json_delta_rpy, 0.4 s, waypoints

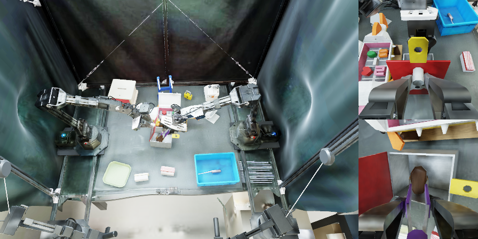R -16 18 123, 6 45 -89, -14 -88 -45, 28. L 3 94 183, -9 -72 -69, -99 13 0, 18. Camera -690 -14 1340, 53 -3 -85, -4 -100 1

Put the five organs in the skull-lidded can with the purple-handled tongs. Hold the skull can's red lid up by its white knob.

{"right": {"position": {"x": 7.2, "y": 6.1, "z": -13.7}, "rotation": {"roll": -0.4, "pitch": -0.3, "yaw": -0.6}, "grip": 0.23}, "left": {"position": {"x": -0.1, "y": -0.1, "z": 0.1}, "grip": 0.22}}
